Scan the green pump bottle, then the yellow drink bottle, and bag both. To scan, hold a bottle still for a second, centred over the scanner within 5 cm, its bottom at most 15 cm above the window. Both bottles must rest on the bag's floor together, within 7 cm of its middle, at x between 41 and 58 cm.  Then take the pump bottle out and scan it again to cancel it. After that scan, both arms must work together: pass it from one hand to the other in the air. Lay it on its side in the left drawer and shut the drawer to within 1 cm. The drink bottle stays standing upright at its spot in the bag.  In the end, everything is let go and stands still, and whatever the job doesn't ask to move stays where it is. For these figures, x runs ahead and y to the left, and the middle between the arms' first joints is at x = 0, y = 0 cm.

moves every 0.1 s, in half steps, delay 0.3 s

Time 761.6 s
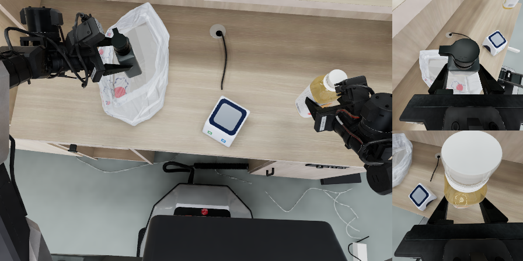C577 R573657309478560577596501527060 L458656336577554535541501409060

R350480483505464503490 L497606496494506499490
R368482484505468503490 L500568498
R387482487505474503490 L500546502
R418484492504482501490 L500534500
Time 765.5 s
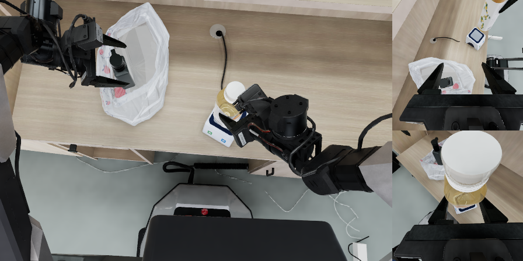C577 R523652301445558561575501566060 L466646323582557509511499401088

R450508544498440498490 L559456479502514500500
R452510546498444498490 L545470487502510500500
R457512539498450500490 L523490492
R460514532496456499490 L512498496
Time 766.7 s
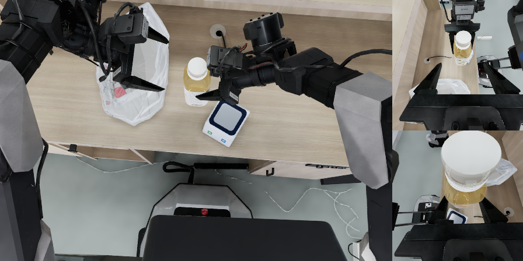C577 R504652314418557505506500600060 L488631315582558496495501400096

R499504496
hold
hold
hold
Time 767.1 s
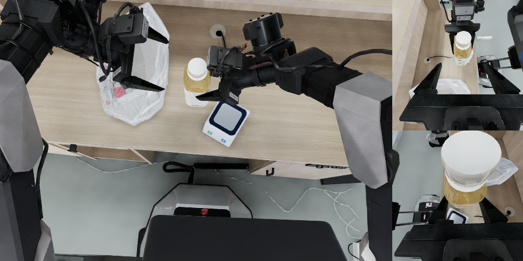C577 R504652314418557504506501600060 L488631315582558496495501400096

L518514499
L536528496
L549538490
L551540488
L549538490500500498494
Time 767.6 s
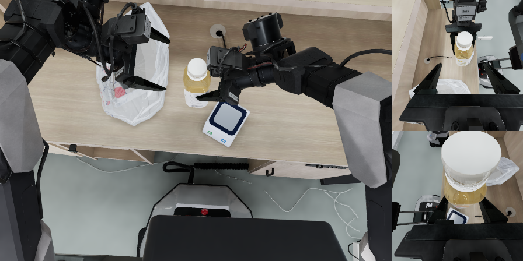C577 R504652314418557504506501600060 L490633316581558497495501400096

L549538490500500498494
L539532490500502500495
L531526491
L517518495498500500460
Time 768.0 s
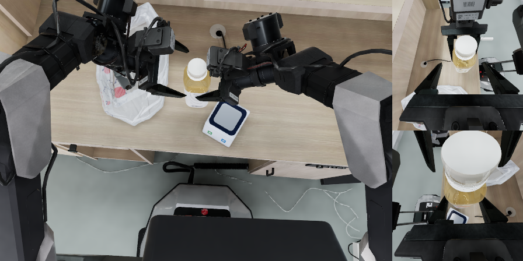C577 R504652314418557504506501600060 L498639315582557497496501400094

L506510499498500500460
L500502500500500500460
L498502502500500500460
L500502502500500500460
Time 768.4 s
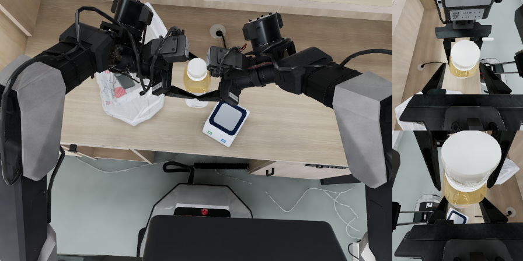C577 R504652314418557504506501600060 L504644313582557496495500400068

L500502502500500500460
hold
hold
hold
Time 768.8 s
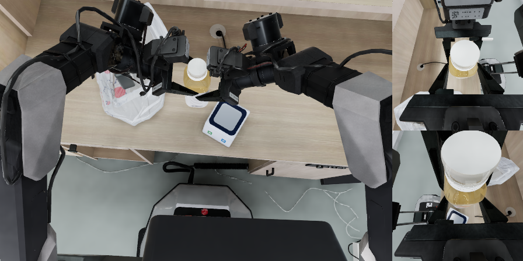C577 R504652314418557504506501600060 L504644313582557496495500400059

hold
R500500498500500502528
R500500498500500502528
R500500498498500500524
R506514499495502495506 L500484500
R506518499495502497500 L500476502505500495490
R504516499 L500482502
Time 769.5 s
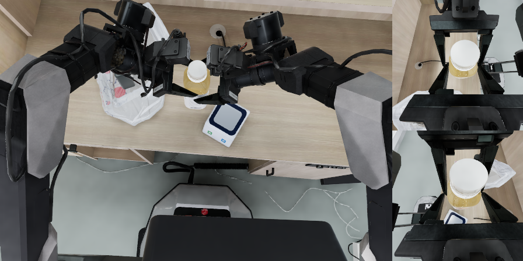C577 R503650314416555504505499600084 L504647313580559495495498400059

R502512500 L500492500
R532490497
R562464496
R582444483502510502500 L476498526500488500490
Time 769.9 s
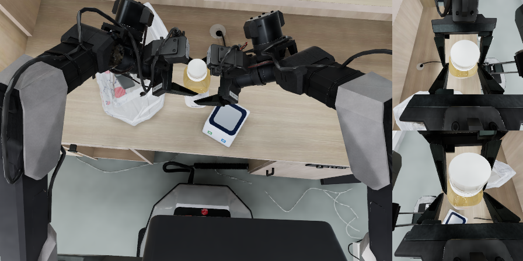C577 R504650314417555504505500600087 L504645313581558496495500400059

R581426473507516505500 L451496550500478500490
R563438448505522507500 L415496580502462502490
R543450435507530509500 L396494597502454502490
R536462416508534511496 L388494602502452502490
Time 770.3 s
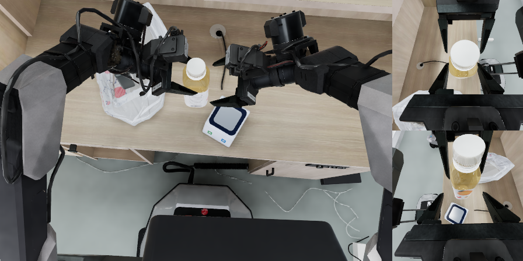C577 R515647312418556506508501600087 L502645316582558499499499400059

R530462404508534513500 L387494605502450502490
R534458394510540513494 L389496606504450501490
R537458383510544515500 L389498606504452501490
R534458381511540517495 L405526590502460502490
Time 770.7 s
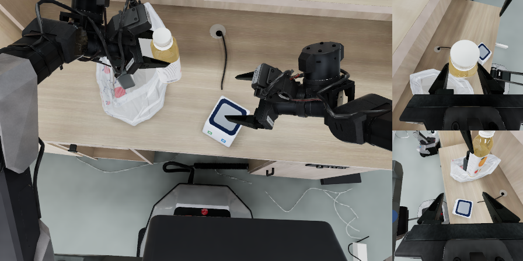C577 R523640300418551526530500595085 L483644333578558523529498404059

R531460386508538515500 L421552575502466502490
R523468413506526513500 L456590541500480502490
R512474431506514511500 L484614515498492502490
R507484469505508505500 L498612498
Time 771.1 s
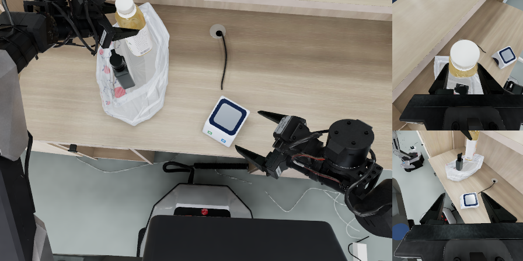C577 R530635281428544554560499580079 L464645352568557546557500418059

R499494482 L500596498
R499494496 L498564502
R502496498 L499544504
R502496498 L499534504
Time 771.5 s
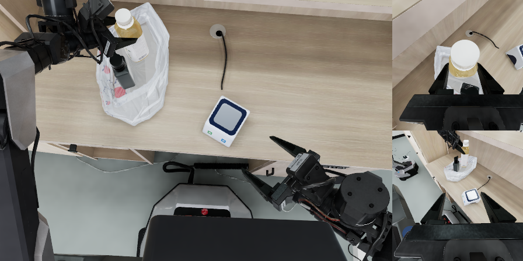C577 R533632270433539562568499574078 L460664355565558550561499421059

L498534502
L496524501
L496512501
hold
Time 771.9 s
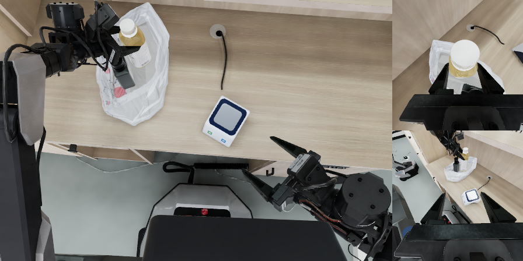C577 R533631270432539563568500574078 L460672355565558550561499421059

hold
hold
L498500502502500502521
L498500502500500500521
L500502500500500500518
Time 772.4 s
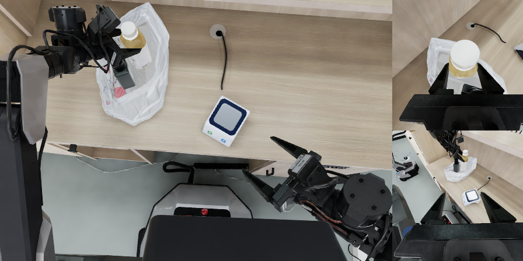C577 R533631270432538563568500574078 L460674355565558550561499421059

L499514494
L499518494
L499516494
L499512496
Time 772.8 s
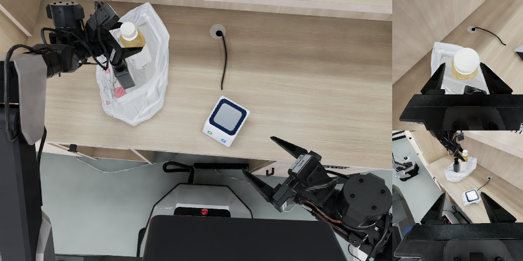C577 R533631270432538563568500574078 L460671356565556551561502421079

L481490483
L461470470
L432448454500502500500
L414436444504504499500
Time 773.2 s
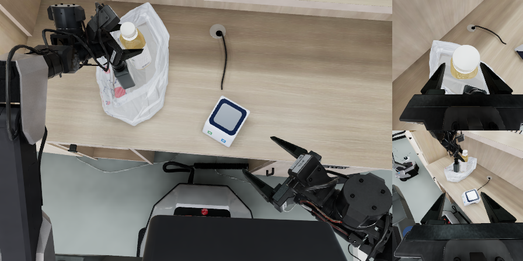C577 R533631270432538563568500574078 L460673355565557550561500421079

L409474437502514498500
L413514435502524498500
L424546443497524496500
L436552453495522497500
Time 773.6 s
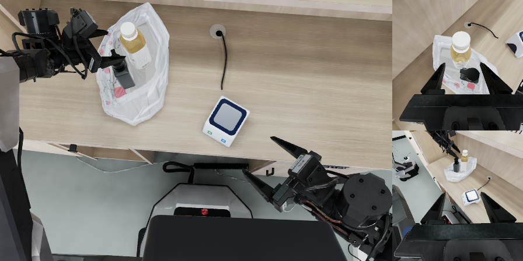C577 R533631270432538563568500574078 L448665346568556548557501418079

L455536471498518498500
L467522481500512498500
L483508493
L492502501
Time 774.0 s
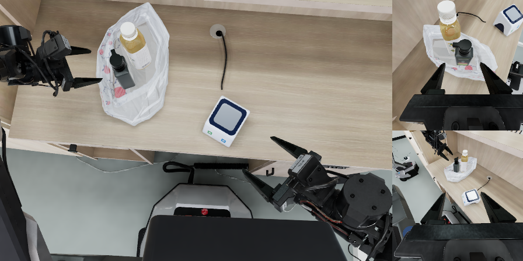C577 R533631270432538563568500574078 L436672334576555534541501409079

L498498502
L500496502
L500496502
L500496502
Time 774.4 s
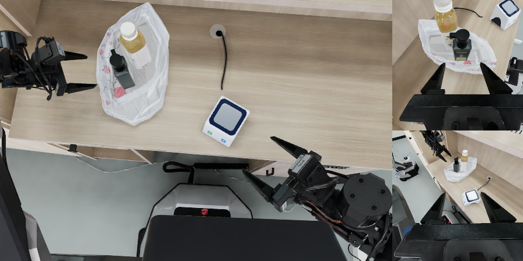C577 R533631270432538563568500574078 L433675332577555531537500407079

L517512507
L537526515
L555538516
L563546515
L561546513
L559542513
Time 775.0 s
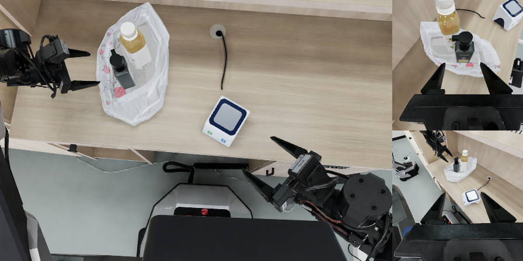C577 R533631270432538563568500574078 L436676335577554533538502407079

L546534509
L535528507
L519516503498502500460
L508508501498502500460
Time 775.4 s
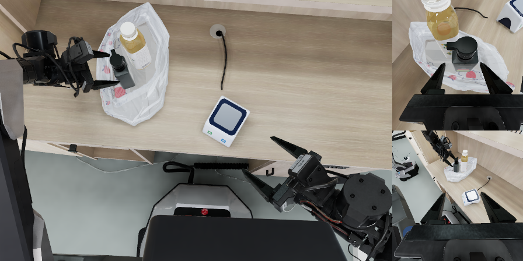C577 R533631270432538563568500574078 L446684338578554532537501407079

L502502502500500500460
L502500502500500500460
L502500500500500500460
L502500500500500500460
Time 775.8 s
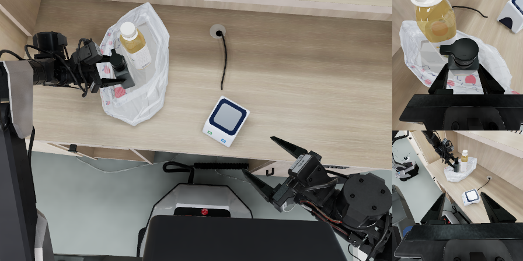C577 R533631270432538563568500574078 L450687339578554531537500407060

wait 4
L500484500
L500468500
L500428498
L500392498
L504354499506500499490
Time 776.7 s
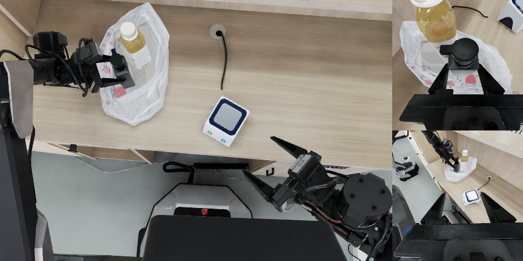C577 R533631270432538563568500574078 L450687339578555531537500407060

L505340495506498499490
L541372479506492501490
L577410464506488501490
L620456439504488497490
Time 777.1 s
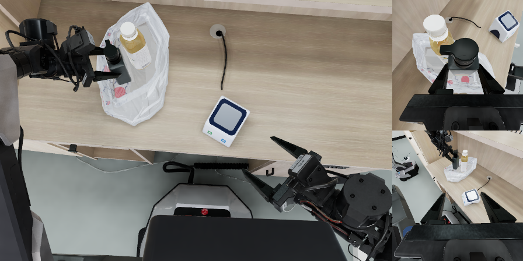C577 R533631270432538563568500574078 L450669336578556529537497407060

L631484431502484498490
L636494426502484498490
L638492426504484497490
L639490428506486497490
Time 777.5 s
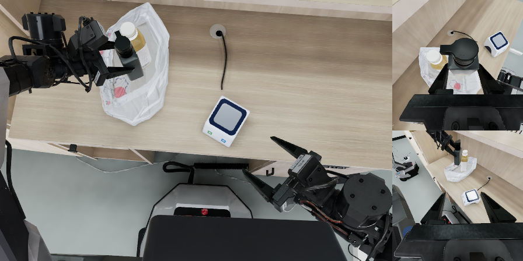C577 R533631270432538563568500574078 L465655331572556540549500413060

L641488428503486495490
L639490428503486495490
L639492430503486495490
L622496437502488498490
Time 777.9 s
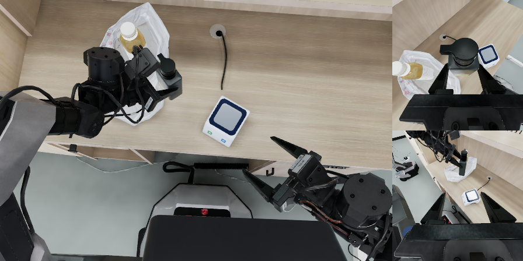C577 R533631270432538563568500574078 L490656318565557551562500421060

L607494447502490498490
L578488468503492495490
L559486479503496495490
L529488493503496495490
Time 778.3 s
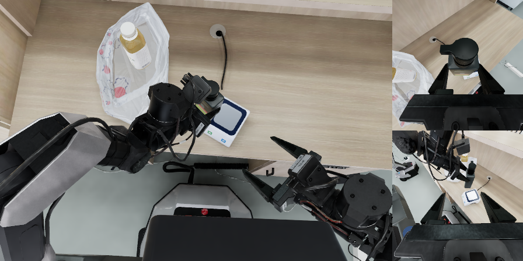C577 R533631270432538563568500574078 L513657306558557558571501429060

L512488502
L503488506
L501488506
L501490506
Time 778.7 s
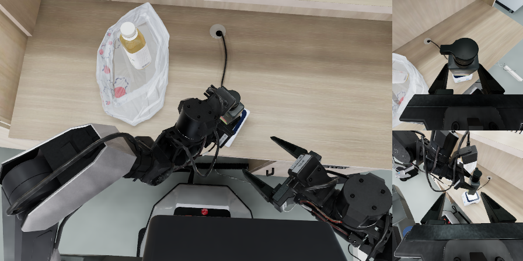C577 R533631270432538563568500574078 L523657301557556560573500431060

L501490506
L501492504
L500494502
L500496502
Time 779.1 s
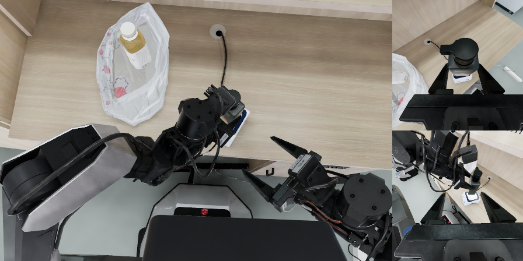C577 R533631270432538563568500574078 L523657302557555561573500432060

hold
hold
hold
hold
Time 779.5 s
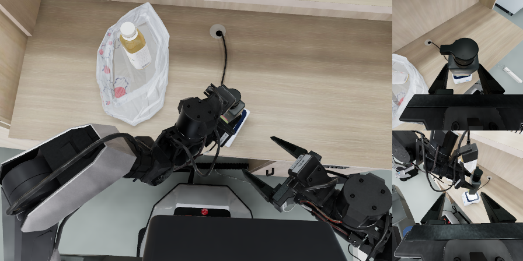C577 R533631270432538563568500574078 L523656302557555561573500432060

hold
hold
hold
hold
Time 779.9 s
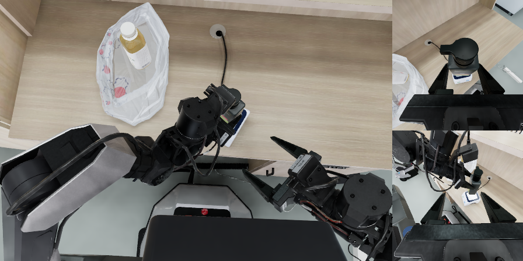C577 R533631270432538563568500574078 L523656302557555561573500432060

hold
hold
hold
hold
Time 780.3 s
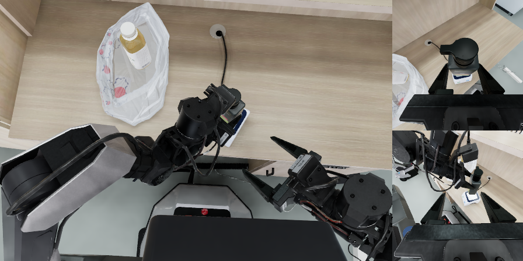C577 R533631270432538563568500574078 L523656302557555561573500432060

hold
hold
L483468495
L466436489
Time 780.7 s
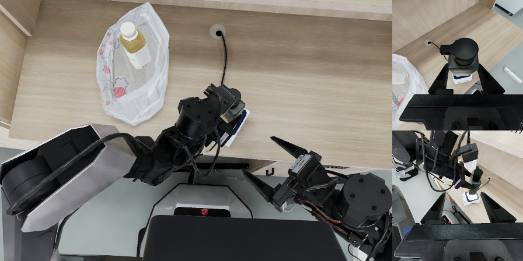C577 R533631270432538563568500574078 L523656302557555561573500432060

L445394484
L434372482
R477502524505500505500 L436380481
R455504547507500509500 L443394485
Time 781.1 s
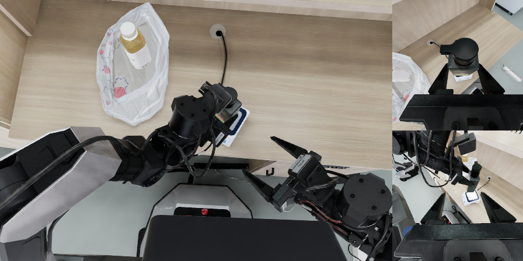C577 R533631270432538563568500574078 L519649301557555561573500432060

R431522567507500509500 L460428488
R419526579510500511500 L470450492
R424530574509500509500 L485478496
R435534563505500505500 L494496499
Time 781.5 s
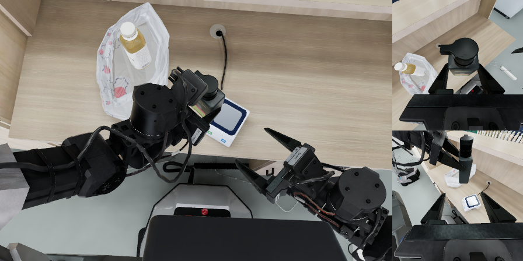C577 R528629276430531565568500573078 L508627297557554562573500432060

R443532553505500503495 L498504500
R445526551505500503495 L500506500
R454524544 L500506500
R463520534502498502500 L500506500
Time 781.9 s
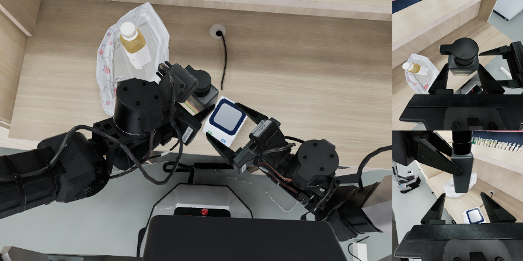C577 R515632288429521567569500573077 L505622297557554562573500432060

R479514519500500502460 L500506498
R491512509500500500460 L500504498
R497504505500500500460 L500504500
R499500504500500500460
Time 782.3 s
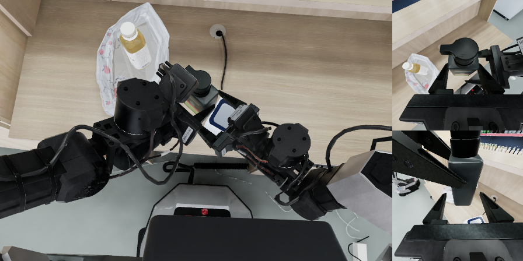C577 R507634296428518567568500573067 L505622297557554562573500432060

R499500504500500500460
R499498504500500500460
hold
hold
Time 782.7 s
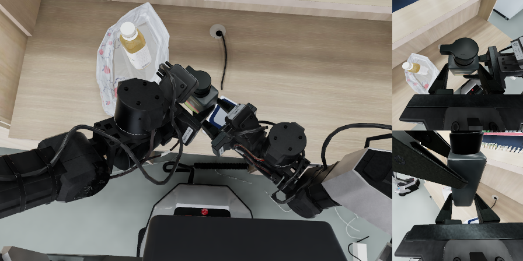C577 R506635296428519567568500573043 L505622297557554562573500432060

hold
hold
L500500498500500502528
L500500498500500500528
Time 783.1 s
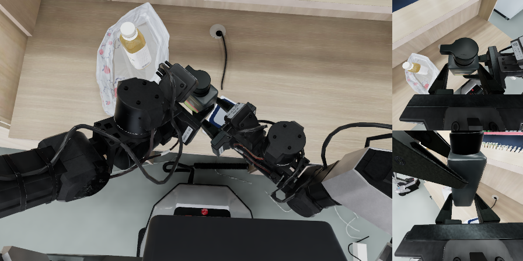C577 R506636296428519567568500573043 L505622297557554562574500432060

L502500498498500500524
R500494500 L500502500498500502505
R500492500
R500492500
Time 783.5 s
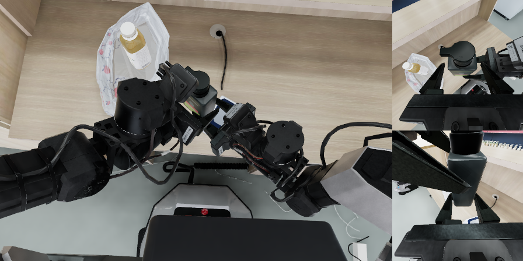C577 R506637296428520567568500573043 L505622297557554562573500432084

R500494500
R500496500 L478482477
L459462458
L426458443498496498500
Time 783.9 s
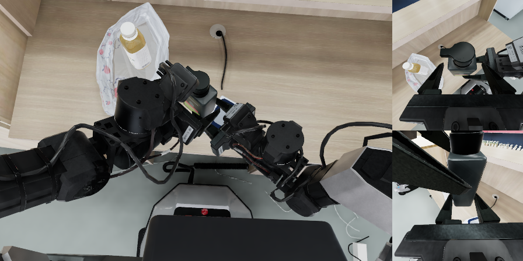C577 R506637296428520567568500573043 L505622297557554562573500432087

L404472440496490501500
L385524453489482506500
L380558470485478506500
L374584481481474511500
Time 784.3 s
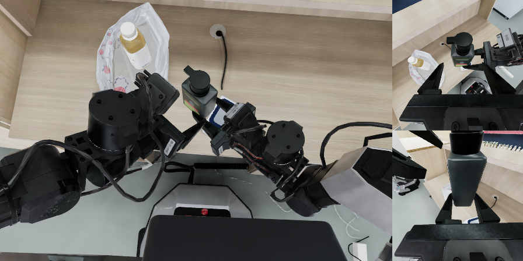C577 R506636296428520567568500573043 L498617291556555562574500433087

L372586483483472511500
L372582483483470511500
L372584483483470511500
L372584483483470511500
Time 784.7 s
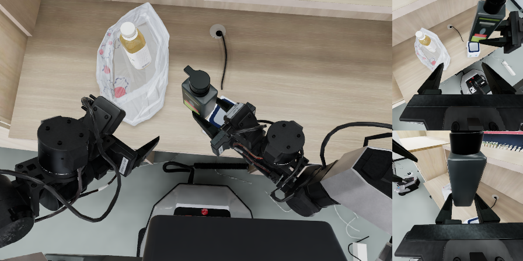C577 R506636296428519567568500573043 L474628283544565563583497445087

L370584482481470511500
L372588481481470511500
L372590483481468511500
L382606482477470510495
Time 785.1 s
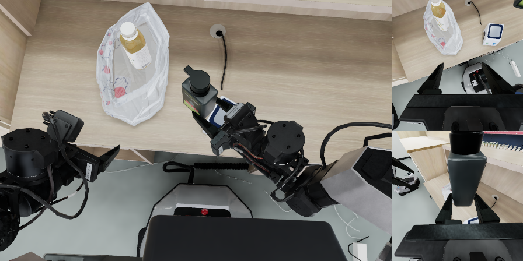C577 R506636296428519567568500573043 L450643279529574561592497460087

L390614483475472508495
L408624482475478506487
L423628484474482504489
L437632483474484502483
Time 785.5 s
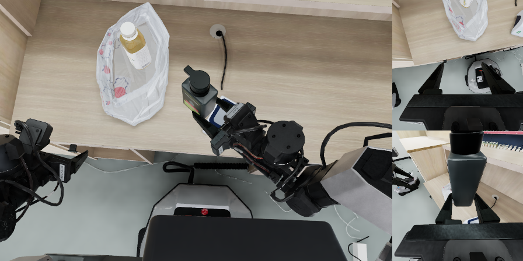C577 R506636296428519567568500573043 L428660278514581557597500476084

L445634484474486502489
L453620485476490502487
L457606486480490501492
L467574497488492502492
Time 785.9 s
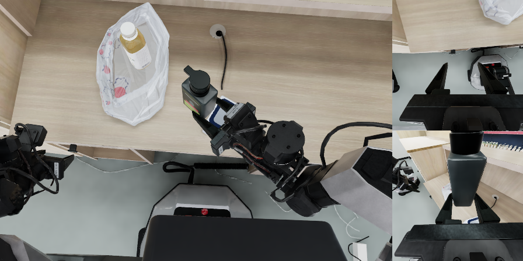C577 R506636296428520567568500573043 L415680277506588548599501486067

L475556496490494502495
L488528498
L492510501
L496502501
